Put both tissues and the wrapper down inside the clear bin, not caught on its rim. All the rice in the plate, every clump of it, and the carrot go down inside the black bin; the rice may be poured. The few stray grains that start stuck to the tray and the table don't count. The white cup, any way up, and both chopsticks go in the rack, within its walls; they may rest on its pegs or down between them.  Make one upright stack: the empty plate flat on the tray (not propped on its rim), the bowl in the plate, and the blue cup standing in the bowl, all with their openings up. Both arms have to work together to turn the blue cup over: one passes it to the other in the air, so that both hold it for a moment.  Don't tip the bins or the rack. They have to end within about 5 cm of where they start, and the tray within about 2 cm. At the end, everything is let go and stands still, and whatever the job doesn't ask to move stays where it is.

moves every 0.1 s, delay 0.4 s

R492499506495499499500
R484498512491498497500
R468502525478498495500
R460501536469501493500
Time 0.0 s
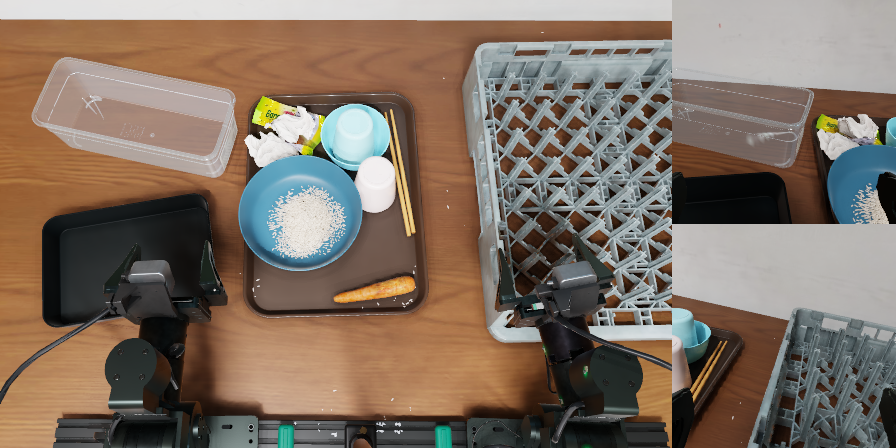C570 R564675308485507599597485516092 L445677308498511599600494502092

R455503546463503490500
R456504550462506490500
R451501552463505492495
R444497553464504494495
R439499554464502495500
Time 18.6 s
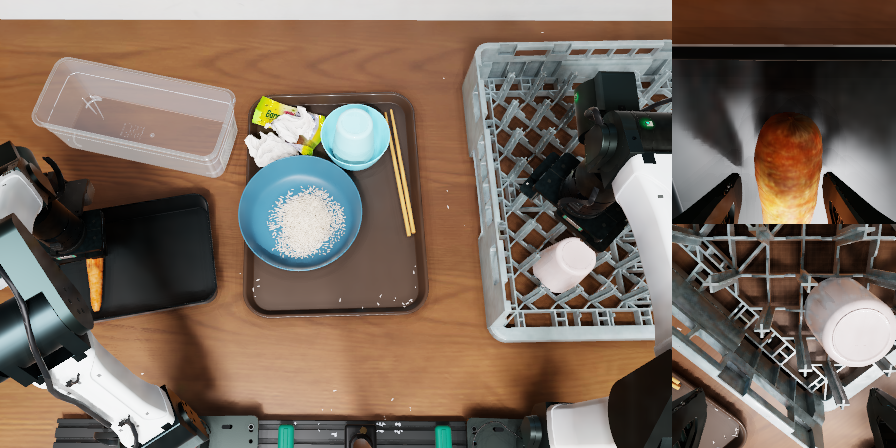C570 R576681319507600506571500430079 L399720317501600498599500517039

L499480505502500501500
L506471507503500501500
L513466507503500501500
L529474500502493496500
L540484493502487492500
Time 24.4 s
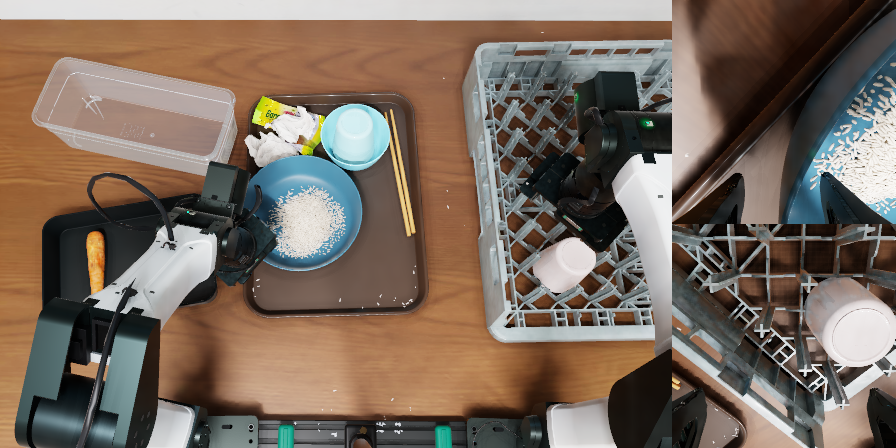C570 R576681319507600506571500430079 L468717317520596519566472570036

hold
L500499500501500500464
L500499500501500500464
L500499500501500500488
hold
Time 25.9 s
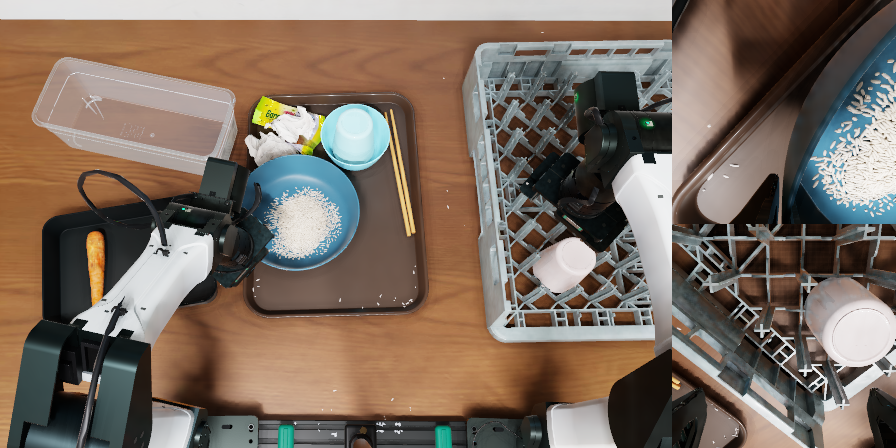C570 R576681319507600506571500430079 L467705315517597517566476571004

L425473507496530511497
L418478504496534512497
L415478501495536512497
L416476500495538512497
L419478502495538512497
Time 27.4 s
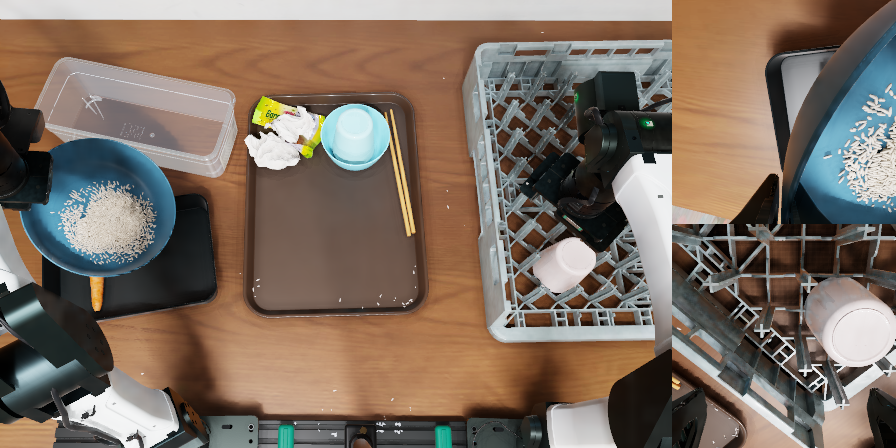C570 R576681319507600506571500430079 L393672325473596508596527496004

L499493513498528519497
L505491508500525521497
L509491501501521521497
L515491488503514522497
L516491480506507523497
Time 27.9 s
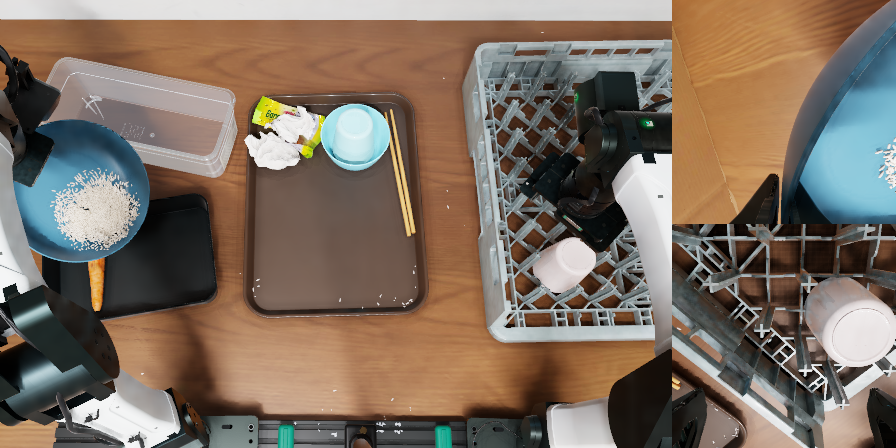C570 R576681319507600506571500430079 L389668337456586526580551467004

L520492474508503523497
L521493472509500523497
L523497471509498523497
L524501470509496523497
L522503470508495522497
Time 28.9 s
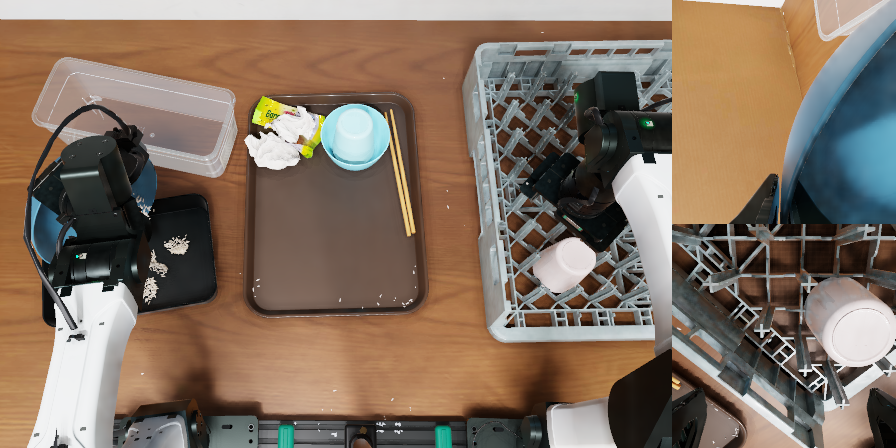C570 R576681319507600506571500430079 L410663326427532560528595483004

L510514477498493516497
L508519481493493514497
L504517486492494511497
L502515490492495509497
L498508493494496506497
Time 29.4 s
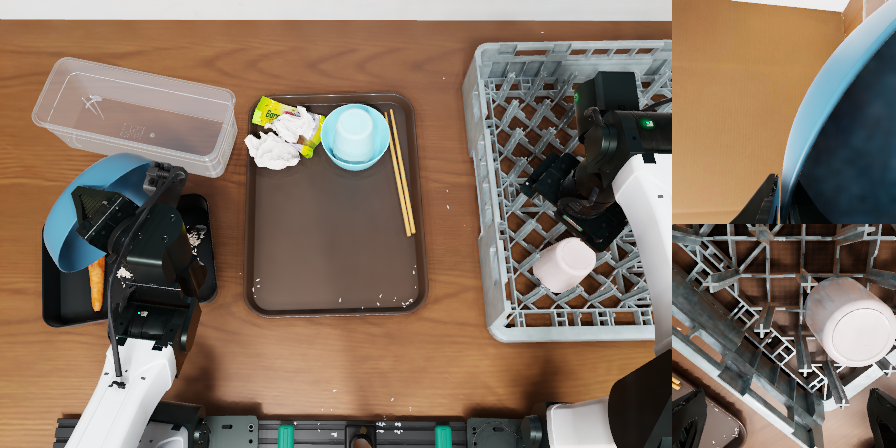C570 R576681319507600506571500430079 L418663319422506562509600501004

L496504496495497504497
L497504498496498502497
L497504499497499501497
L498504499
L498504499
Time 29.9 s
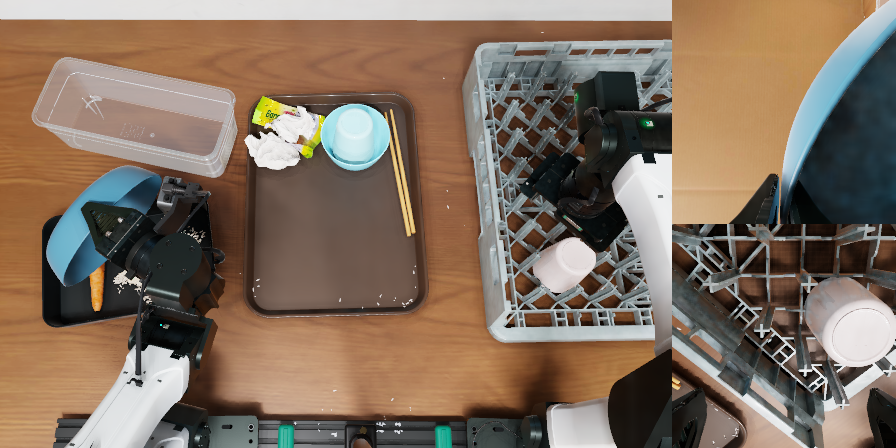C570 R576681319507600506571500430079 L419664316419502558502600499004

L499504500
L499504500
L499504500
L499504500
L499503500
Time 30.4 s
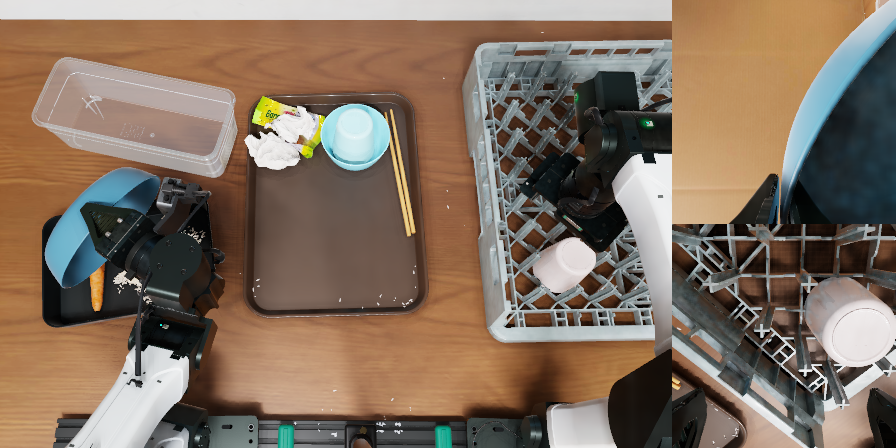C570 R576681319507600506571500430079 L419664316419502558501600499004

L499503500
L499503500
L499502500
L499502499
hold
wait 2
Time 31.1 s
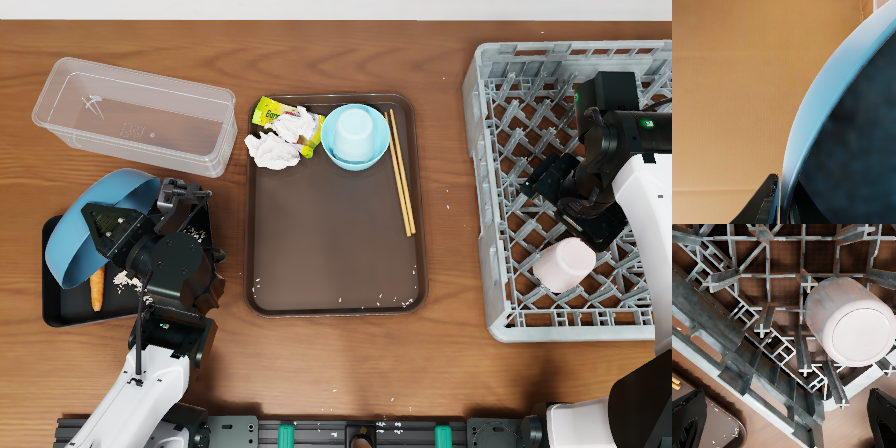C570 R576681319507600506571500430079 L419664316418502558501600498004

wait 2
L491490505499499495497
L482481509497499490497
L469467526497499477497
L462456543499500466497
L461464550499498458497
L465478552499497454497
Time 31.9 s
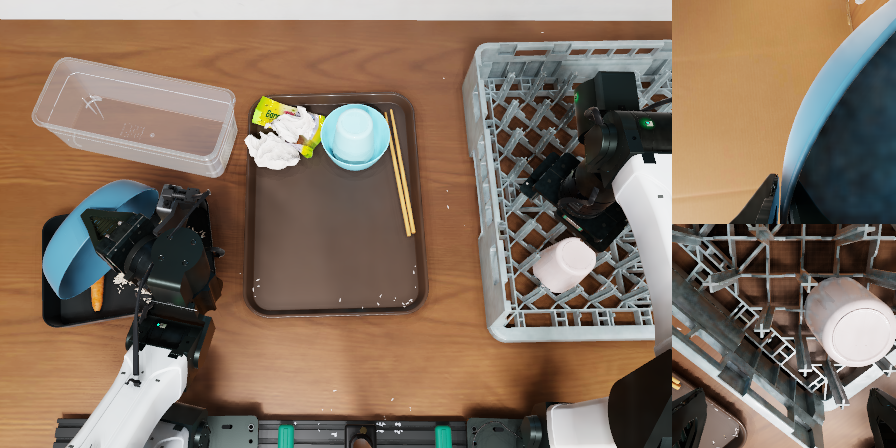C570 R576681319507600506571500430079 L415669315416512553501598479004

L473491538504489455497
L478496524508481457497
L490504509508474459497
L497510502508470461497
L509519496506467462497
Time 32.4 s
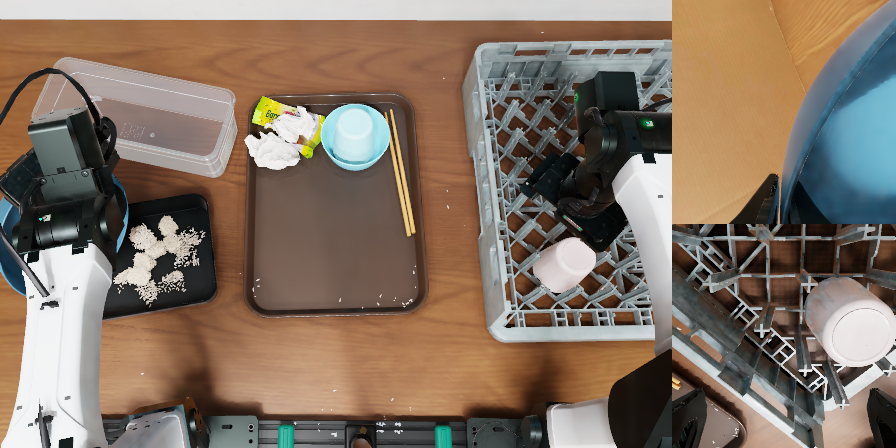C570 R576681319507600506571500430079 L395661325428562531549577460004

L517524492504466462497
R490501509503495500500 L532532487502465463497
R480502519505489500500 L544539483501465464497
R460505532507479499500 L567532491507470472497
R447507540508472498500 L585527496511473478497
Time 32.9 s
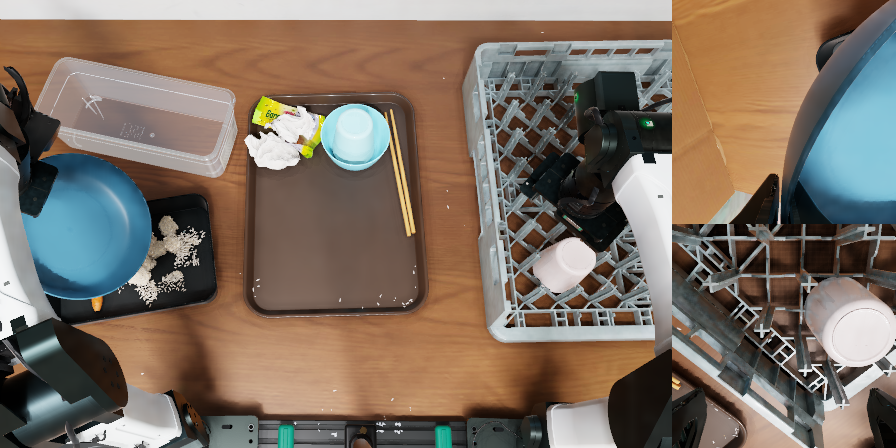C570 R576681319507600506571500430079 L393670318463593501592537484004

R437506546510467497500 L596520499514473483497
R435506548511465497500 L599516500516471484497
R435506549511463497505 L599522495512469482497
R435507549511462496505 L600527493508468481497
R434507548511461496500 L602528493506467480497
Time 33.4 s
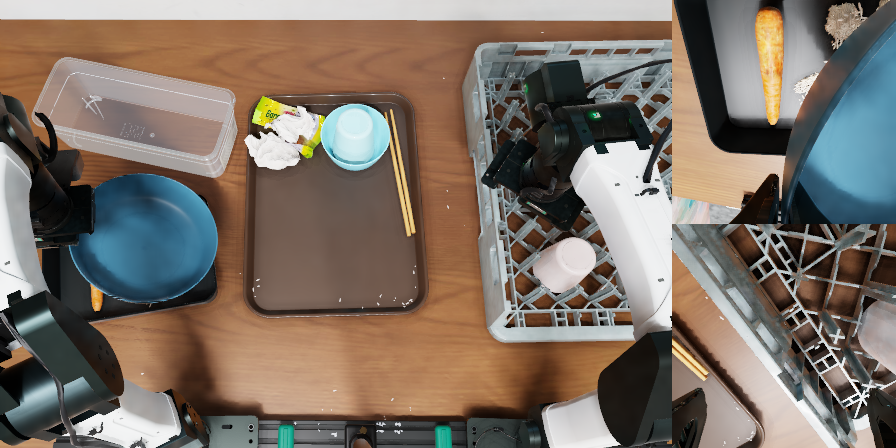C570 R559684330504599516587505452079 L416685311494600496598507518004

R431507548511461496500 L603527492505466479497
R431506548512460497500 L593530489505464480497
R431507547512460497500 L582534486503463480497
R441507539510463497500 L554537487498470486497
R450508532509466497500 L532538491494478492497
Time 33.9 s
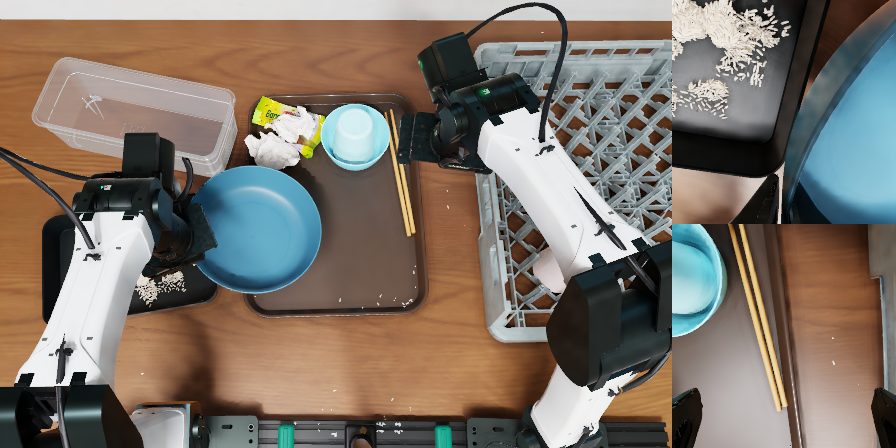C570 R527689353493595532600506504084 L459700310511598515587483547004

R467508519505477498500 L515532496494487496497
R480508509501486498500 L509527496495493498497
R488505504499493499500 L507516497498496499497
R492504502499496500500 L507509498
R497501503501498501500 L505503500500499499497
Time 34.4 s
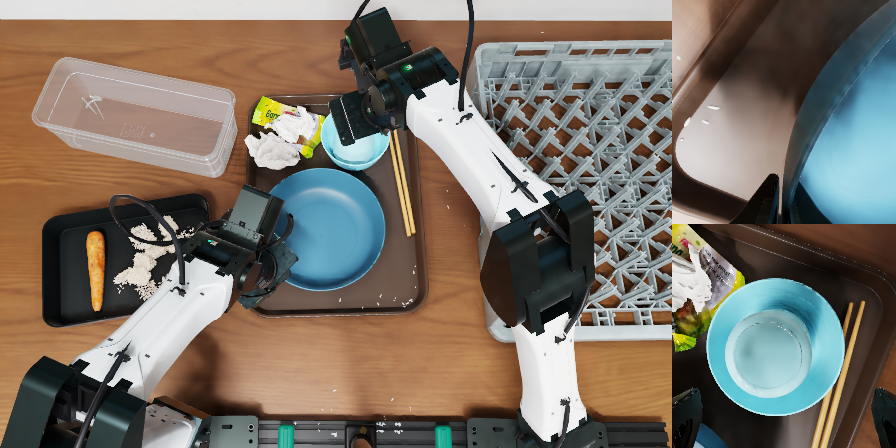C570 R508693367483592536591500542084 L477715307518596520568473568004

R501499503 L503499502
R501499503 L503499502
R501500502 L504499502
L504499501
L504499502
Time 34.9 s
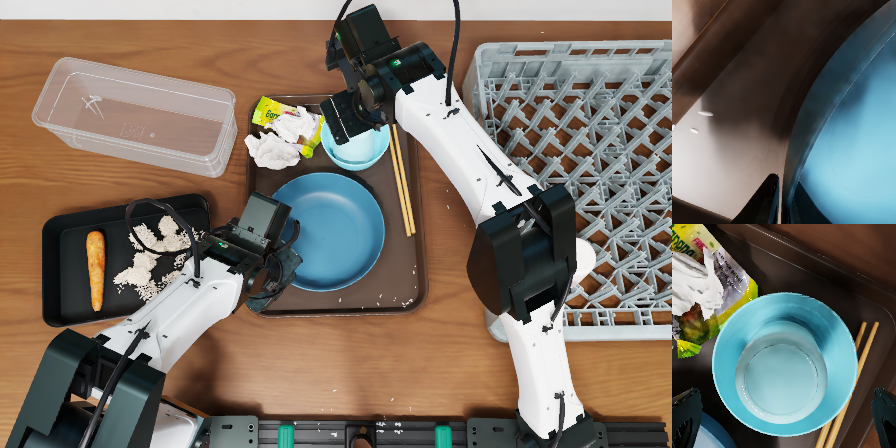C570 R507694367483592535590500545084 L478717308519596520566472570004

L504499502
L504499501
L504499502
L503499502
L503499502
L503499501
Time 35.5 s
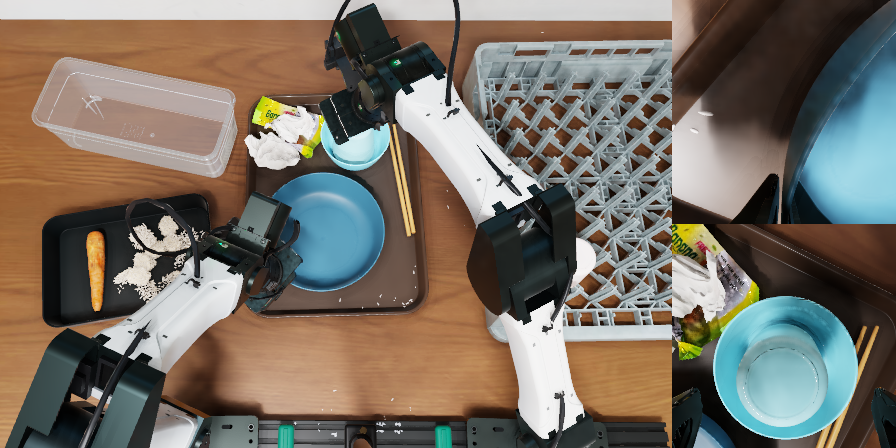C570 R507694368482592535589500546084 L478717308519596520566472570004

R501498501 L502499501
R501498501 L502499500
R501497501 L502499500
R501498501
R501498501
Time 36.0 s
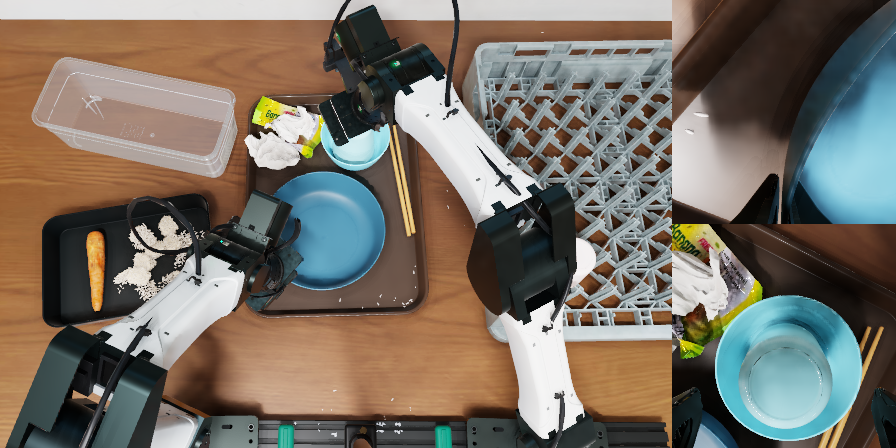C570 R507695367482592535589500546084 L478717308519596520566472570004

R501498501
R501498501
R500498501
R500498500
R500498500
R500509501500501499500 L500499501501500500527
R501520501499501499500 L500499501501500499527
R502534500 L500499501501500499517
R504544498497501498500
R504543497496501498500
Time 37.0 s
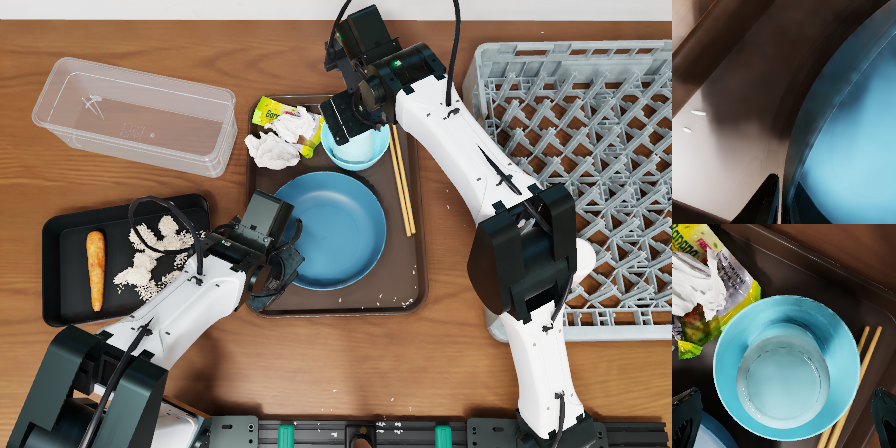C570 R507695368481591536589500546084 L478717308519596520566472570021

R505540496496501497500
R504534496496501497500
R504532495496501497500
R502522497497501498500
R500512498 L499500498
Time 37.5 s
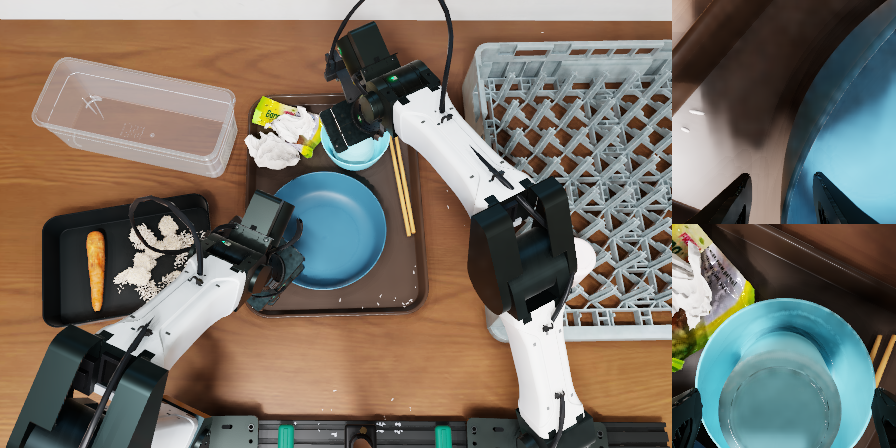C570 R507704369481591537589500546084 L479717308519596520566472570030

R500511498
R500511499 L499501498
R499510500 L499502498
R499510500 L498503497
R499510500 L498502498
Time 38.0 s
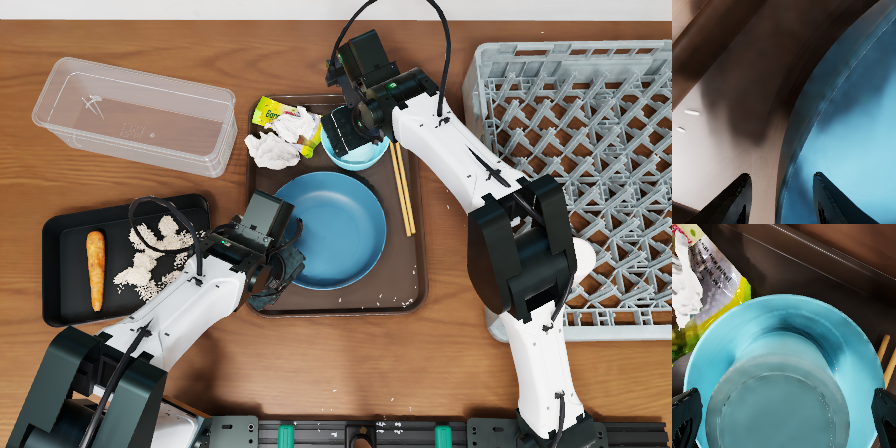C570 R507706369481591536589500546084 L479716309520596521566471569030

R500510500 L498502497
R499509501 L499502498
R499506500 L499501498
R499502500
R499499501
hold
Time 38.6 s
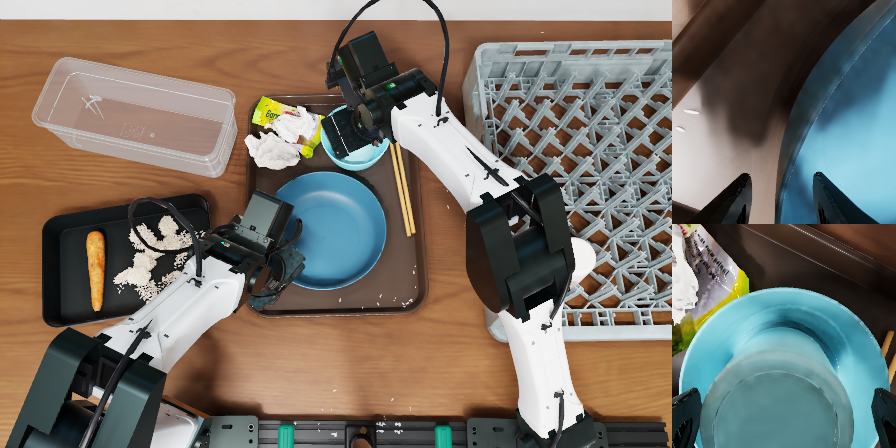C570 R507709368482592534589500546084 L479717308520596521566471569030

hold
hold
hold
hold
R500501499501500500460
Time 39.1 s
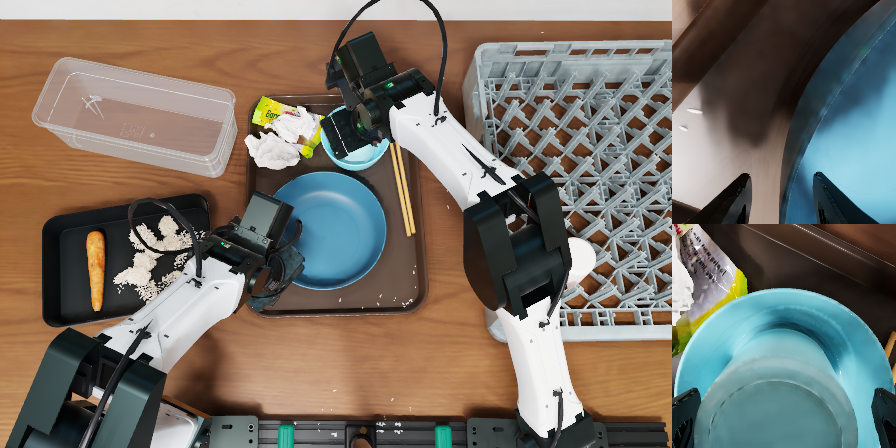C570 R507709369482592535589501545084 L479717308520596521566471569030

R500500499501500500460
R501501499500500500460
R501501499500500500460
R500501499500500500460
R499487500502499501490
R499472502503500502490
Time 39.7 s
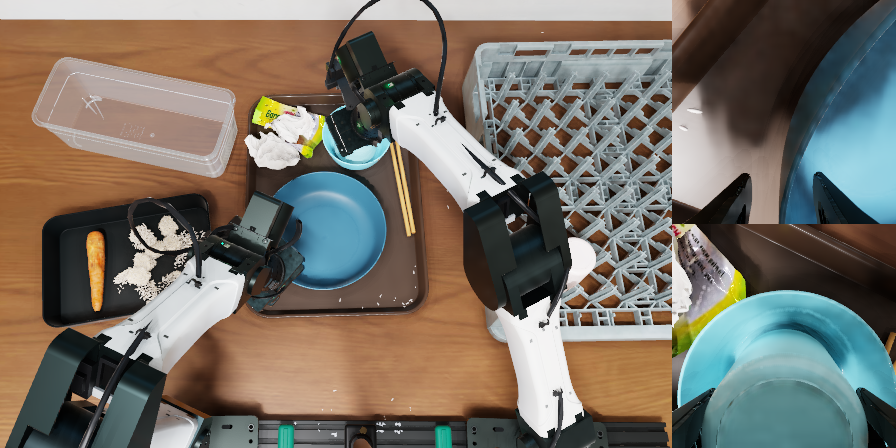C570 R507709369482592535589500545066 L479717308520596521566471569030

R499453502505500503490
R497433504508500504490
R500428502509502509490
R505428500509505514490
R505438494501509525490 L497489501501500500500
R506454490493512534490 L495478503502500500500
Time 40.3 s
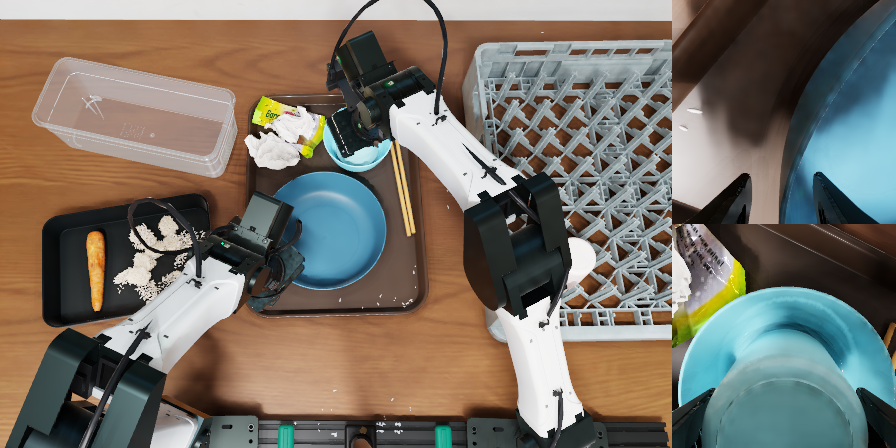C570 R508705368483593533589500545066 L479717308520596521566471569030

R504469485486514540490 L496462506503500499500
R500474478482513543490 L500450512505500498500
R496470472481512545490 L508450521511503484514
R495464469482512547490 L513457524516505470514
R496460466482512547490 L520463528516508461520
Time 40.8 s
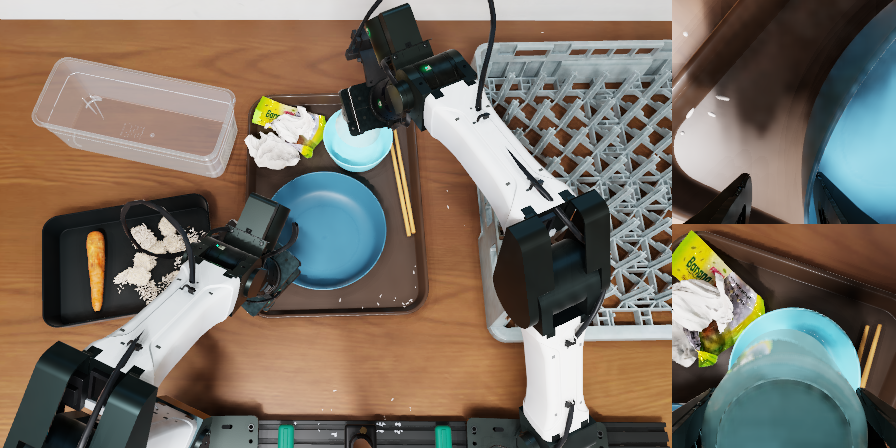C570 R512691367461585535591529530066 L476711304518597517566475571030

R498461462480511547490 L527469524513513458514
R500463459479510547490 L535466525511515456521
R502465457477510547490 L538461527510515454515
R503467457476509544490 L537461524509515455518
R504470458474507542490 L533463520506514456512
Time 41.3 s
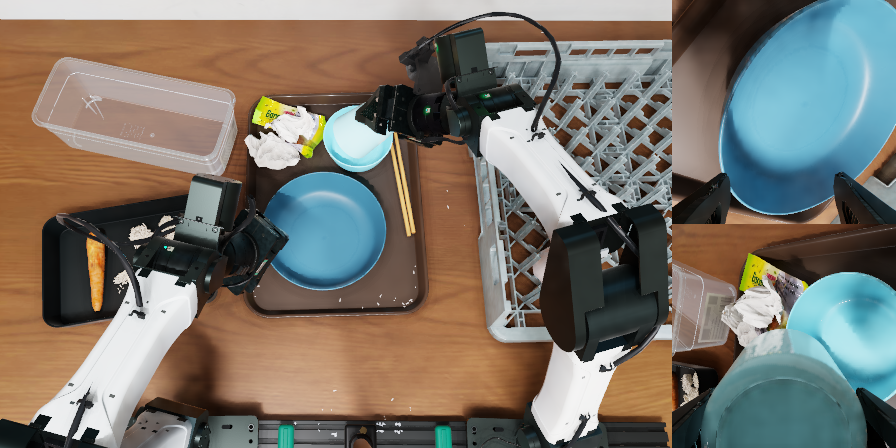C570 R513686359427560534564576503066 L479694318553576538550436558060

R504474464476505535490 L528472510500513463513
R505481468476503529490 L523481504494512469508
R504484477481502521490 L517491499490510478506
R503486483485501515490 L513499497487508484500
R500487490491499509490 L509499497490506491500
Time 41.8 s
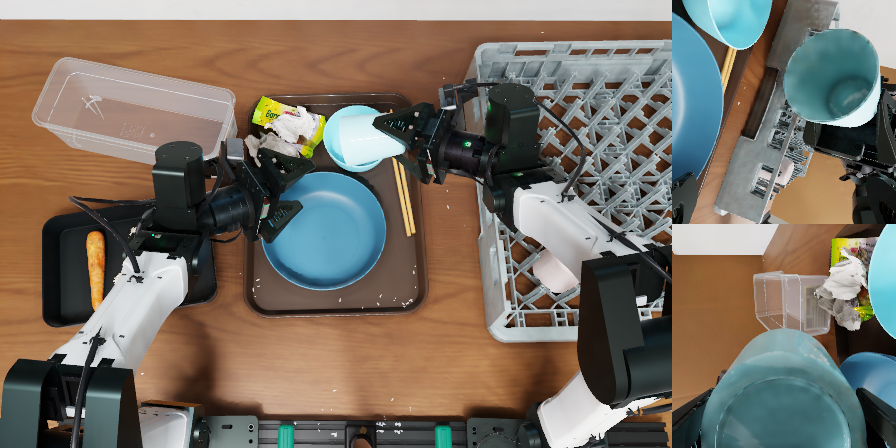C570 R515678347411523539517597482066 L491676334587525543514405527087

R497488493496498505490 L506497499493504495500
R497488495500497503490 L505498499496503497500
R497488495502497502490 L504498501498503498500
R498488495503497501490 L504498501499503499500
R498489495503497501490 L504498501
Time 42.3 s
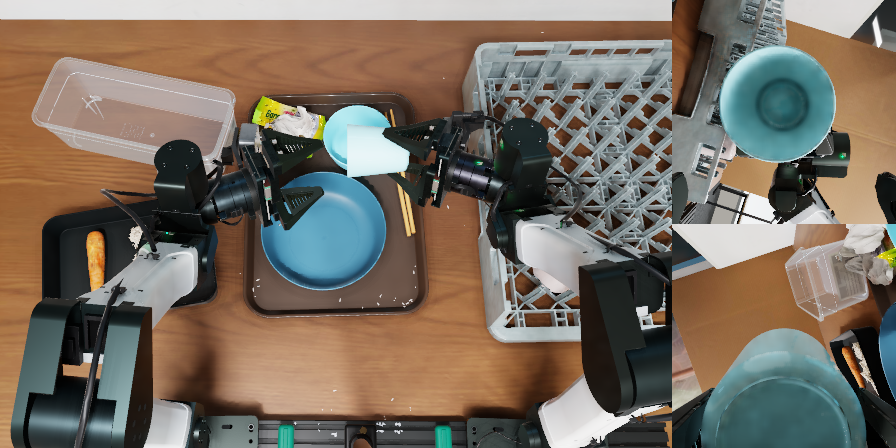C570 R515678344409516539501594465066 L494673334592513537501405532091

R498489496503497501490 L504498502
R498489495503497501490 L504498502
R498489496503498501490 L504498502
R499489498503499501490 L503498502
R500492499 L503497502
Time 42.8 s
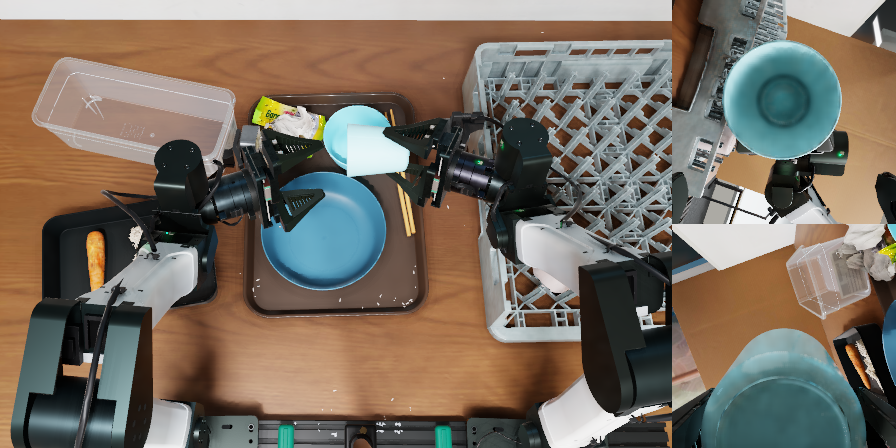C570 R515677343409515538501594465066 L494673334593513536500406533091

R500496500 L502498501
hold
hold
hold
hold
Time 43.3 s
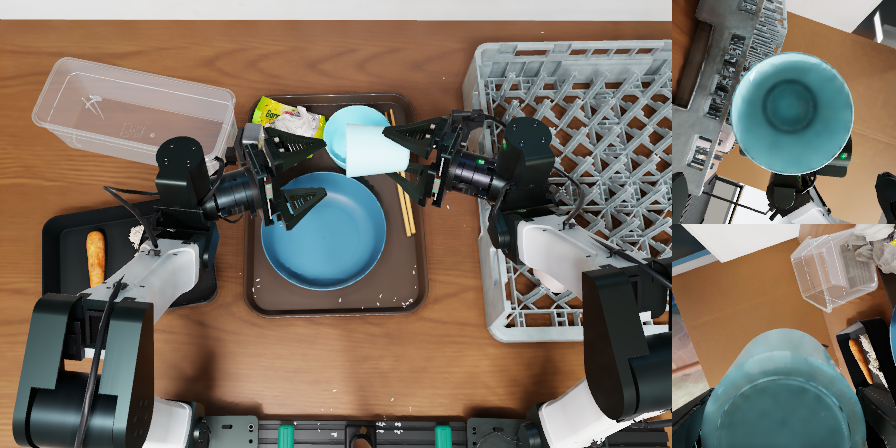C570 R515675342408514537501594467066 L495673334593512534500406533091

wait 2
L509500500
L518499500
L527498504
L530497510500497499500
L525500519500496499500
L518505526499495500500
L509507528499495500500
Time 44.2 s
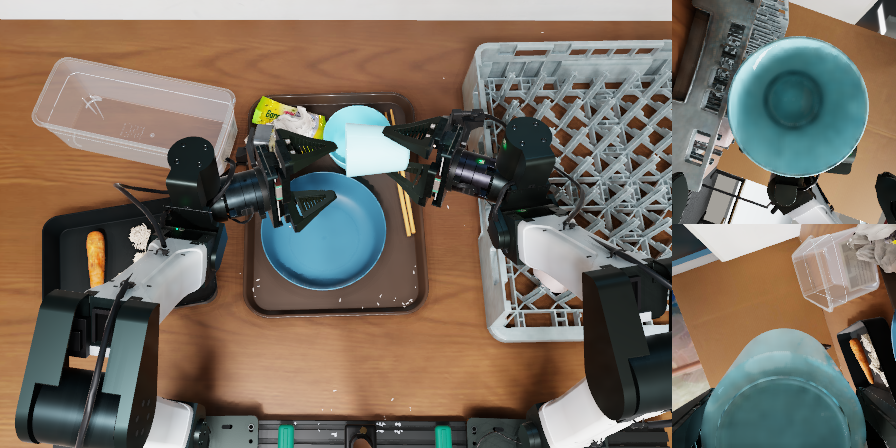C570 R515675343408513537500594467066 L501673333594512531501406533091

L506506526500495500500
L503504520500496500500
L502502514501497500500
L497501508501497501500
L493501504501497501500
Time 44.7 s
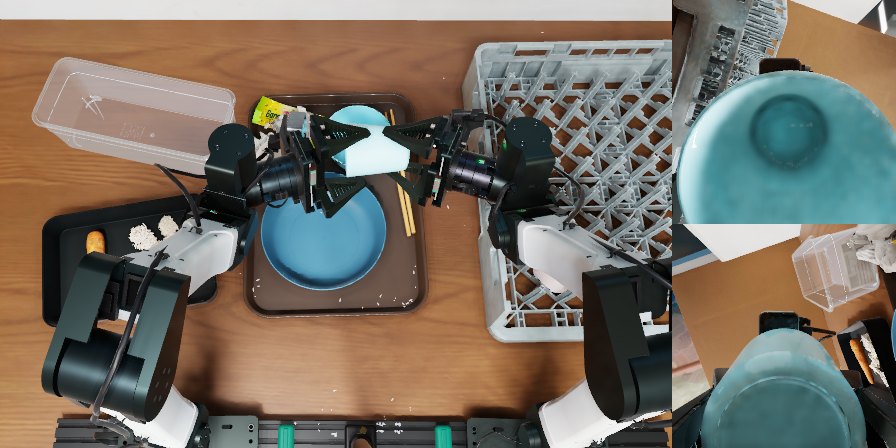C570 R515675343408513537500594467066 L510674341594512531500406534091

L493501503501497501500
L493501503501497501500
L494501502501497501500
L494501502500497501500
L494501502500497501500
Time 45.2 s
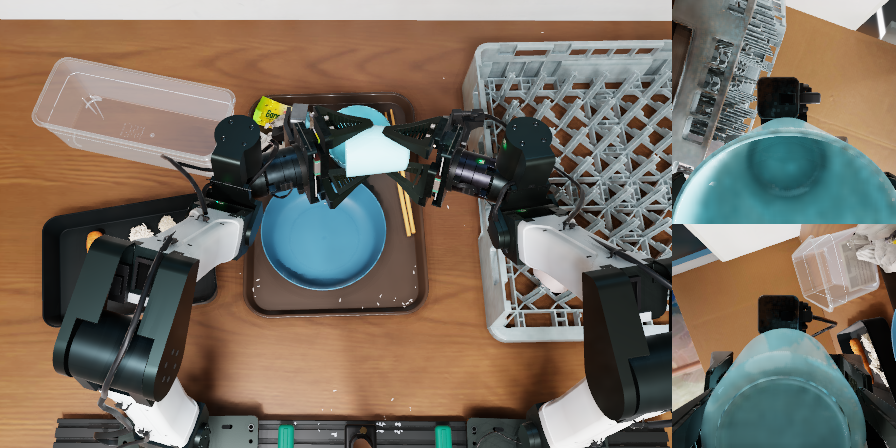C570 R515675343408513537500594467066 L511675343594512532500406534091

L495501502501497501500
L495500502501497501500
L495500502
L496500501
L497499500
L498499498
L499500498
hold
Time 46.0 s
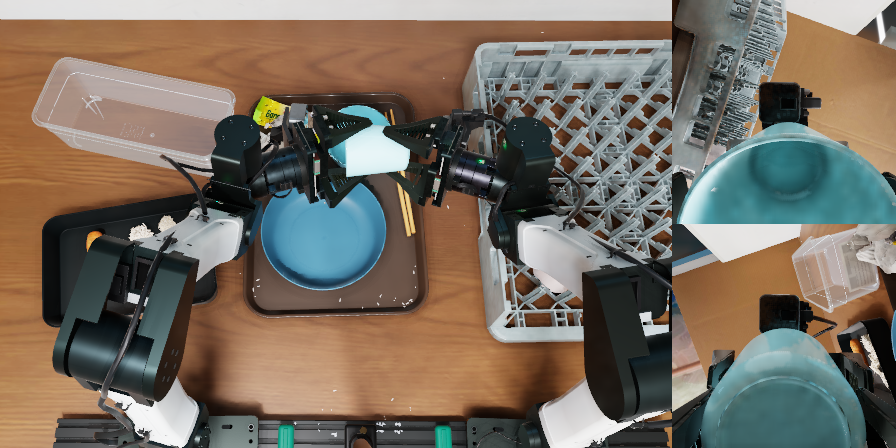C570 R515675343408513537500594467066 L510675344593512534500406534091

hold
hold
L500500499500500500460
L500500499500500500460
L500500500500501500460
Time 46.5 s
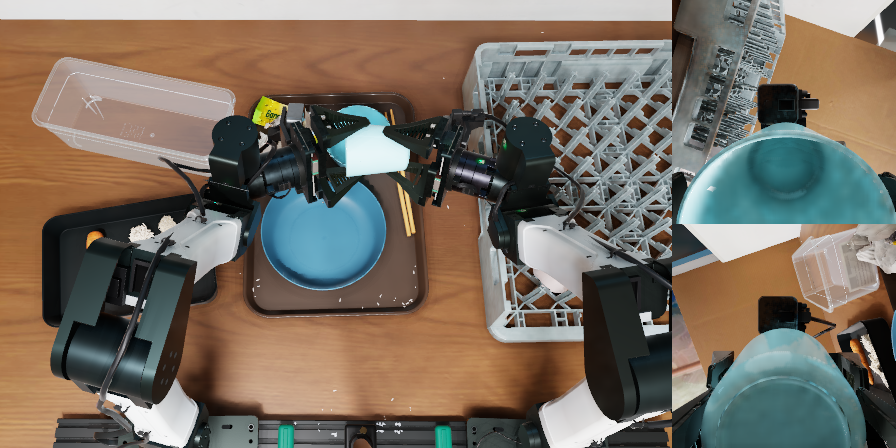C570 R515675343408513537500594467066 L509675344593512534500406533091

L500501500499501500460
L500501500500501500460
hold
hold
hold
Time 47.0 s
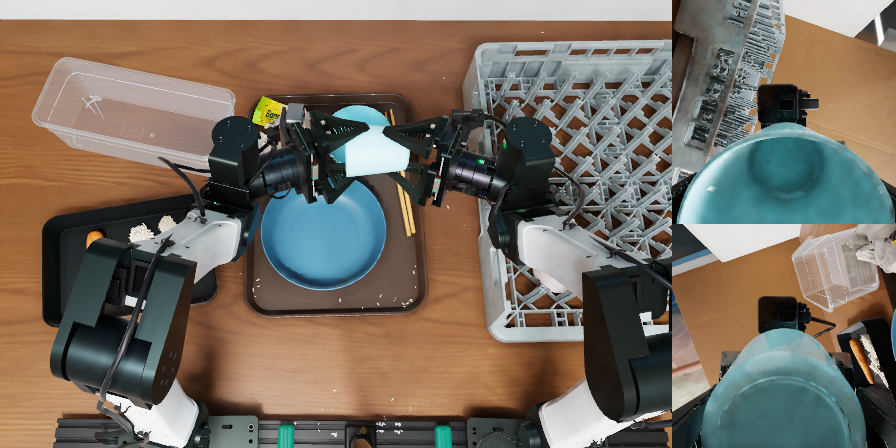C570 R515675343408513537500594467066 L509675344593512535500406533073

hold
R500500500500500500523
R500500500500500500523
R500500500500500500519
L502500500
L502500500
hold
R509502501 L490501499499499500490
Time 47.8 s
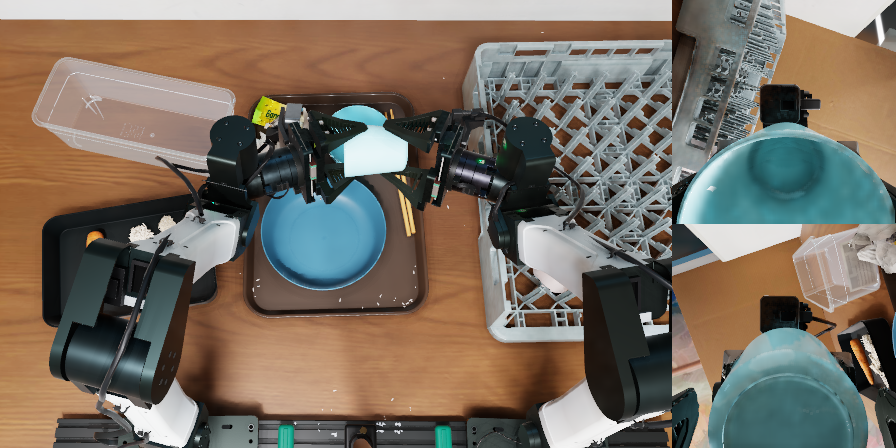C570 R515674343408513537500595467088 L509675343593513534501406533073

R518503501500501499500 L477502498
R526507507500500498500 L461499497503501507490
R530510511501499496500 L453495495507503513490
R518511511502494481488 L458486492518509525490
R506514509503490466488 L465478494528516535490
R498514513512485457484 L470477497538522541490
